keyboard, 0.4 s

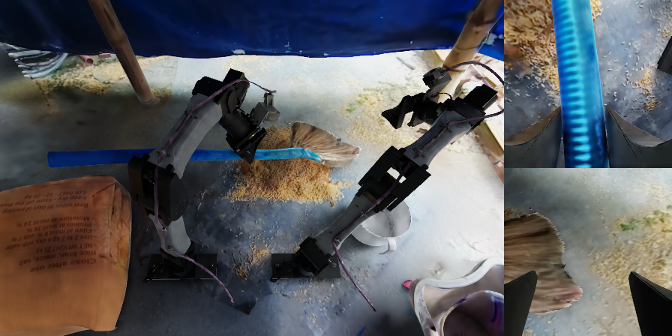R 455 588 590, -43 28 86, 90 1 44, 87. L -5 635 443, 53 85 -2, 39 -27 -88, 38. Camera 867, 1 85 53, 100 -1 0

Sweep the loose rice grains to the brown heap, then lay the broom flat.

L> a10 r15 s24 i2 q1 l4 x38
